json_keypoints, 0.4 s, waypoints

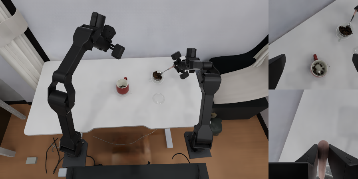R 568 -301 115, 60 30 -74, -61 -43 -67, 9. L 450 103 417, 49 -38 -78, -61 -80 0, 86. Camera -170 22 1032, 51 -3 -86, -4 -100 1
{"right": {"points": [495.9, -336.9, 203.8, 577.0, -294.8, 124.8, 559.3, -307.4, 105.2]}, "left": {"points": [390.3, 148.0, 510.7, 417.5, 60.6, 416.8, 481.6, 144.7, 416.6]}}

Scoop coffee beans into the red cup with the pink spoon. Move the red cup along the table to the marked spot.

{"right": {"points": [488.7, -343.1, 201.8, 567.2, -302.9, 119.8, 554.1, -309.9, 106.3]}, "left": {"points": [390.2, 148.1, 510.5, 417.5, 60.6, 416.7, 481.6, 144.7, 416.5]}}
